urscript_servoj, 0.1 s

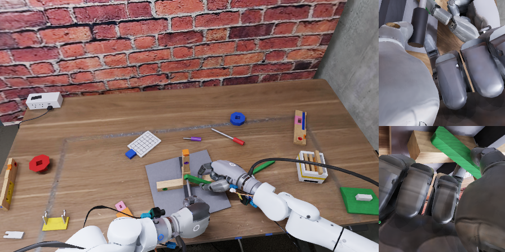R joints -55 -50 -38 -113 -14 -7 -3, 473 -37 50, 5 65 -76, -100 10 1, 9, tips -51 -156 226, -50 -172 227, -26 -147 132, -5 -150 127, 11 -158 120. L joints 42 68 52 -140 116 -23 2, 372 8 93, 87 -7 -49, -2 -99 11, 16, tips -69 156 214, -69 180 215, -34 149 119, -14 153 120, 4 157 115. Camera 41 66 873, 64 -10 -76, -15 -99 0
servoj([-0.9611, -0.8775, -0.6684, -1.9696, -0.2358, -0.1281, -0.0542]) # right
rq_move(230) # right
set_thumb([-0.051, -0.156, 0.226]) # right
set_index([-0.050, -0.172, 0.227]) # right
set_middle([-0.026, -0.147, 0.132]) # right
set_ring([-0.005, -0.150, 0.127]) # right
set_little([0.011, -0.158, 0.120]) # right
servoj([0.7343, 1.1875, 0.9146, -2.4375, 2.0196, -0.4061, 0.0413]) # left
rq_move(213) # left
set_thumb([-0.069, 0.156, 0.214]) # left
set_index([-0.069, 0.180, 0.215]) # left
set_middle([-0.034, 0.149, 0.119]) # left
set_ring([-0.014, 0.153, 0.120]) # left
set_little([0.004, 0.157, 0.115]) # left

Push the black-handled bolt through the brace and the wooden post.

servoj([-0.9582, -0.8768, -0.6709, -1.9702, -0.2377, -0.1308, -0.0516]) # right
rq_move(255) # right
servoj([0.7257, 1.1813, 0.9118, -2.4270, 2.0173, -0.4090, 0.0492]) # left
rq_move(255) # left
set_index([-0.069, 0.179, 0.215]) # left
set_middle([-0.034, 0.149, 0.120]) # left
